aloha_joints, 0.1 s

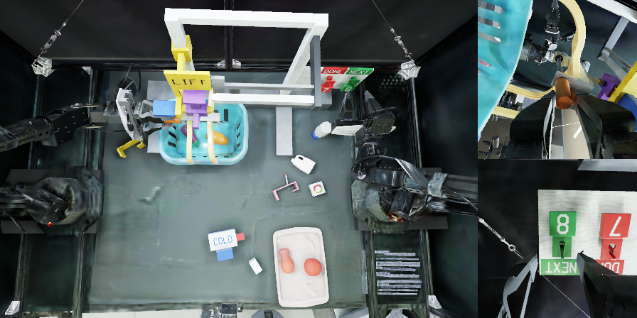R joints -26 -11 73 70 -73 -27, 267 -343 173, 99 0 -12, 0 100 -2, 43. L joints 61 1 55 -113 73 36, 196 152 207, -1 -100 -1, 40 -2 92, 16. Camera 1 -1 899, 14 -3 -99, 0 -100 3
[1.069, 0.010, 0.963, -1.973, 1.269, 0.625, 0.26, -0.458, -0.195, 1.279, 1.229, -1.271, -0.468, 0.72]

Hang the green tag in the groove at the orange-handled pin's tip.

[1.069, 0.010, 0.963, -1.973, 1.269, 0.625, 0.00, -0.495, -0.153, 1.263, 1.180, -1.277, -0.425, 0.73]
